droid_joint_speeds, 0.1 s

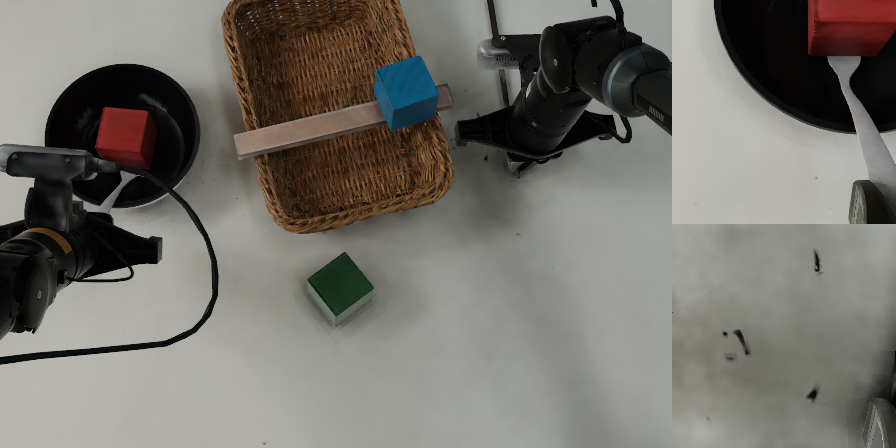R joints 8 126 -80 4 47 8, 401 -241 13, 0 7 -100, -8 -99 -7, 4. L joints -15 99 -42 1 5 -3, 360 210 91, 50 -14 -85, -25 -97 1, 16. Camera 38 20 913, 33 -5 -94, -15 -99 0

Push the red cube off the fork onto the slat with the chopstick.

[-0.08, -0.21, 0.08, -0.01, 0.11, -0.48, 1.00, 0.00, 0.00, 0.00, 0.00, 0.00, 0.00, 1.00]
